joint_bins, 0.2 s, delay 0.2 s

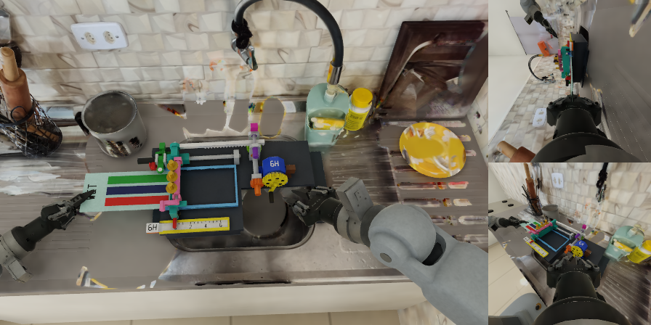R joints 43 9 -80 127 97 -42 7, 465 -177 176, 56 46 -68, 62 -78 -1, 26. L joints -28 -22 125 -78 24 -24 -67, 533 308 75, 62 -78 -1, 1 1 -100, 4. Camera 126 -62 952, 48 -2 -88, -4 -100 0

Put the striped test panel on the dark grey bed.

128 128 128 128 128 128 128 64 128 127 128 126 127 130 130 0
